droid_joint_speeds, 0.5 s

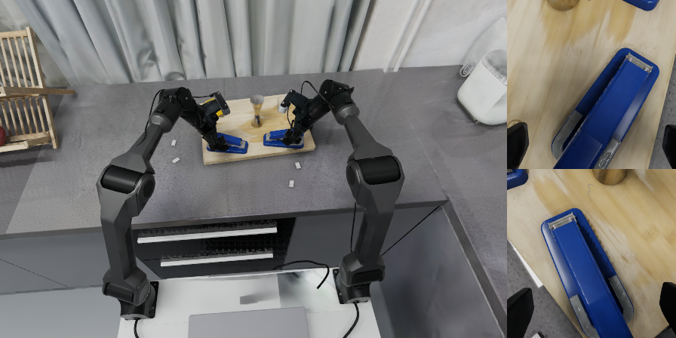R joints 5 109 -99 22 67 -59, 439 -174 78, 25 36 -90, 85 -52 3, 100. L joints -20 117 -110 -21 69 54, 435 63 76, 20 -39 -90, -93 -36 -5, 100. Camera -177 -13 781, 56 -3 -83, -7 -100 -1

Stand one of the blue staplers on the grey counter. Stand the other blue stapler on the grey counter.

[0.01, 0.06, -0.01, -0.01, 0.01, 0.00, 0.00, -0.01, 0.05, -0.01, 0.01, 0.00, 0.00, 0.00]
